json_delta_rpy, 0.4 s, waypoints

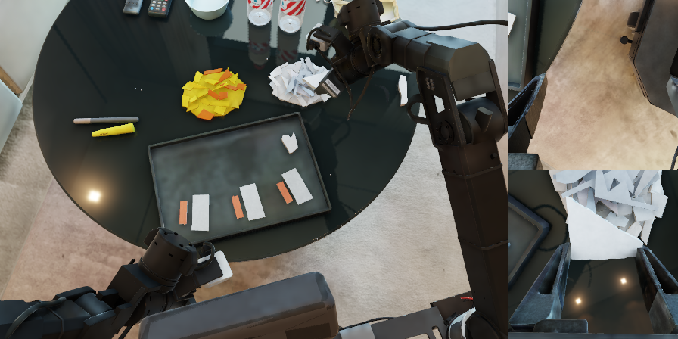R 526 -263 85, 35 25 -91, 59 -80 1, 52. L 174 91 102, 7 -34 -94, -98 -20 0, 99. Camera 103 6 819, 34 -9 -94, -25 -97 0

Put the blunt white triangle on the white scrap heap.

{"right": {"position": {"x": 39.2, "y": 16.5, "z": -18.2}, "rotation": {"roll": 3.0, "pitch": -3.6, "yaw": 3.2}, "grip": 0.11}, "left": {"position": {"x": 0.0, "y": -0.2, "z": 0.1}, "rotation": {"roll": 0.0, "pitch": 0.0, "yaw": -0.1}, "grip": 1.00}}
